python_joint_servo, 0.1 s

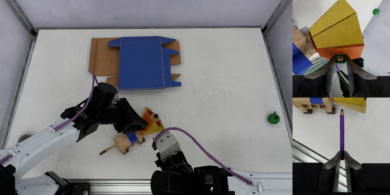R joints 87 66 46 -40 40 43, 101 -59 134, 66 35 -67, 52 -85 7, 7. L joints -36 79 45 -13 26 -74, 217 21 132, 23 -71 -67, 38 -57 73, 21. Camera -25 -3 869, 42 1 -91, 0 -100 -1
right.servo_j([1.522, 1.159, 0.804, -0.697, 0.699, 0.754])
right.gripper.move(0.007)
left.servo_j([-0.624, 1.387, 0.785, -0.232, 0.454, -1.298])
left.gripper.move(0.021)

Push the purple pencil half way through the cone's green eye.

right.servo_j([1.471, 1.146, 0.799, -0.582, 0.674, 0.683])
right.gripper.move(0.000)
left.gripper.move(0.014)
